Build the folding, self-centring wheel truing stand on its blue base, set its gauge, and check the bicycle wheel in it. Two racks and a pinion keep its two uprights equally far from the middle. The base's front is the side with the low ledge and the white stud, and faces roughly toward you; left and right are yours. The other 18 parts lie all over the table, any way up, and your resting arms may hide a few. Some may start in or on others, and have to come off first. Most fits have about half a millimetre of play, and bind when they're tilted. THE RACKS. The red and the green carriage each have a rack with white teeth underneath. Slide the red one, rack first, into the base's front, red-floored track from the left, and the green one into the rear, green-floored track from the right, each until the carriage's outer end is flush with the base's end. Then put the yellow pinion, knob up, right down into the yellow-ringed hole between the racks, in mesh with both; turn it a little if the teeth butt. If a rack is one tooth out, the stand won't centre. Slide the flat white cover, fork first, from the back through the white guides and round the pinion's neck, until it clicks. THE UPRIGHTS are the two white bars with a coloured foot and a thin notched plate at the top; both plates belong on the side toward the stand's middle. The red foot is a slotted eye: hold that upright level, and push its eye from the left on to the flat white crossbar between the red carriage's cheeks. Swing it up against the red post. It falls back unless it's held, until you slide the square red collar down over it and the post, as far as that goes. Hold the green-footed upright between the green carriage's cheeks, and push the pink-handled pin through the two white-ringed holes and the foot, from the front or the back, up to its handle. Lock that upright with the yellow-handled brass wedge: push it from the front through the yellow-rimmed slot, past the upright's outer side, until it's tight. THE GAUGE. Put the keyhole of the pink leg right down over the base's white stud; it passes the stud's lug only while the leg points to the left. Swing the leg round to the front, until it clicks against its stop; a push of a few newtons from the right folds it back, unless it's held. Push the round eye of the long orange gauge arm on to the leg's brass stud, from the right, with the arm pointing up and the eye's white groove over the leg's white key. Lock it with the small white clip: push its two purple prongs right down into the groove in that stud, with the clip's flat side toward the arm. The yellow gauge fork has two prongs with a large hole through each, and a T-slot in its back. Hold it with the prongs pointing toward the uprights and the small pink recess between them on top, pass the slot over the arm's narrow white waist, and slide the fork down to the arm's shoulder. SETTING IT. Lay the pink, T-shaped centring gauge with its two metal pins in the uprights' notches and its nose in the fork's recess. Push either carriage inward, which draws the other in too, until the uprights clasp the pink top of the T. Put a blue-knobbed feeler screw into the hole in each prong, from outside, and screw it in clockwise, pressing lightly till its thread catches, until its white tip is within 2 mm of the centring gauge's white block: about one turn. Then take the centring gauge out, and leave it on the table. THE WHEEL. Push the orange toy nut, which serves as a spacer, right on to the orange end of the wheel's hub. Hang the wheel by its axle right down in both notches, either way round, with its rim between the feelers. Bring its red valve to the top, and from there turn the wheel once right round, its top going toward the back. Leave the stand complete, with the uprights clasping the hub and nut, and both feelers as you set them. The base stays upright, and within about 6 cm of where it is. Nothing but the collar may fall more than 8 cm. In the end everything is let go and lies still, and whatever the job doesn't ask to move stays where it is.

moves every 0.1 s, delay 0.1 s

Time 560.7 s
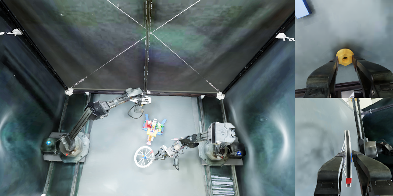C564 R518794282416530454459410515009 L500816385500600500401500514023

hold
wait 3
L500495500
L500491500
L500481500
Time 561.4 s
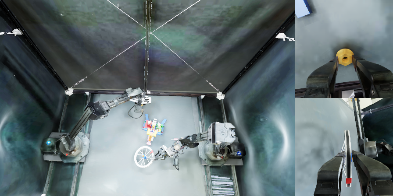C564 R518794282416530454459410515009 L500816385500600499401500514023

L500472501
L498469487500500497490
L496468474500500494490
L495472467500500493490
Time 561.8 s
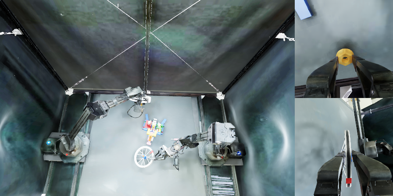C564 R518794282416530454459410515009 L498810383501600498401501514023

L495478461499500494490
L495482456499500495490
L495484457499500496490
L495485457499500495490
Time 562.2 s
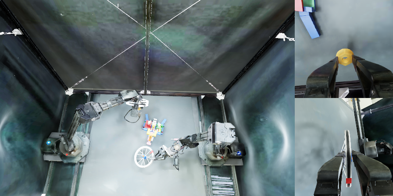C564 R518794282416530454459410515009 L496805370506600497401507513023

L495486455499500495490
L495486457499500495490
L495486457499500496490
L495487455498500496490
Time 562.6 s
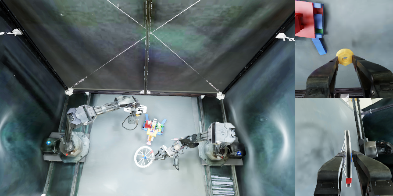C564 R518794282416530454459410515009 L494801357511599496401512512023

L495489457498500496490
L496489456499500496490
L495489456499500496490
L496489456498501496490
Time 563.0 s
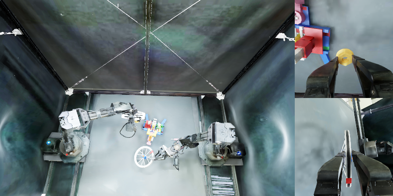C564 R518794282416530454459410515009 L493797343516599494402516511023

L496490456498501496490
L497489456498500496490
L497490458498500496490
L498490457498500496490
